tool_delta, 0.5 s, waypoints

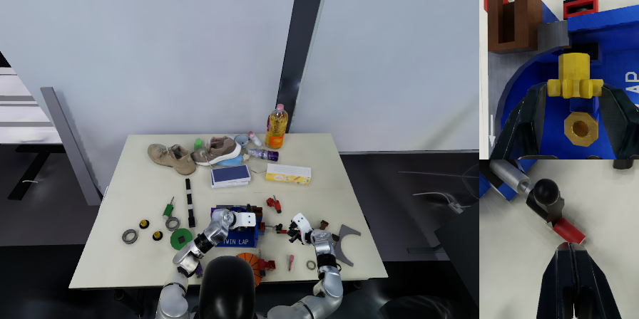R 232 950 432, -55 70 45, 73 15 67, 0. L 51 908 453, 53 79 30, -1 36 -93, 39. Camera 987, 2 75 66, 100 -3 0

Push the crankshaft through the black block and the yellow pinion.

R507509500499517513500 L489508516500499500461
